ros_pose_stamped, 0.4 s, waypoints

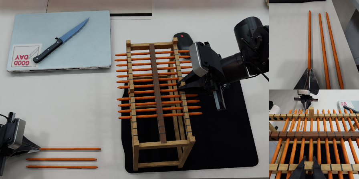R 360 -134 201, -2 86 -51, 100 1 -1, 12. L 293 254 11, -5 -83 -55, -100 6 1, 5. Camera 0 2 830, 49 -3 -87, -6 -100 1
right_pose: {position: {x: 0.3595, y: -0.1342, z: 0.2008}, orientation: {x: -0.612, y: -0.616, z: -0.345, w: 0.357}}
right_gripper: {position: 0.0119}
left_pose: {position: {x: 0.2930, y: 0.2541, z: 0.0114}, orientation: {x: 0.606, y: -0.640, z: 0.322, w: 0.346}}
left_gripper: {position: 0.0046}

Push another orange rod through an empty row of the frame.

right_pose: {position: {x: 0.3598, y: -0.1345, z: 0.2008}, orientation: {x: -0.612, y: -0.616, z: -0.345, w: 0.356}}
right_gripper: {position: 0.0000}
left_pose: {position: {x: 0.2768, y: 0.2421, z: 0.1601}, orientation: {x: 0.595, y: -0.653, z: 0.376, w: 0.279}}
left_gripper: {position: 0.0000}
